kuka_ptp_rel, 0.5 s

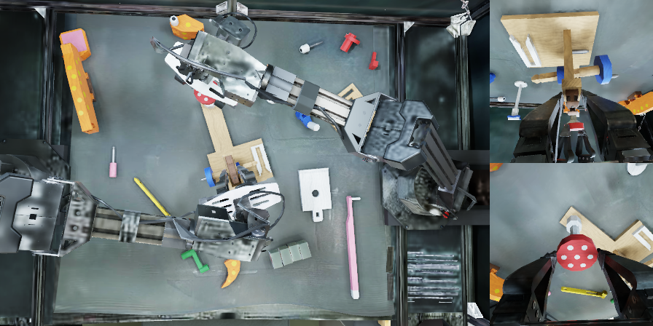R joints -22 44 -49 0 94 102, 196 49 136, 1 1 -100, -54 -84 -1, 51. L joints -9 35 -23 27 90 60, 28 -8 114, 49 13 -86, -30 95 -2, 22. Camera 10 10 846, 5 -6 -100, 1 -100 6

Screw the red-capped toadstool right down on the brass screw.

R: PTP_REL {A1 0.07, A2 -1.30, A3 2.62, A4 0.25, A5 -1.67, A6 42.05}
R: GRIP(46.8)
L: PTP_REL {A1 -0.02, A2 0.00, A3 0.15, A4 -0.01, A5 -0.12, A6 -0.09}
L: GRIP(0.0)
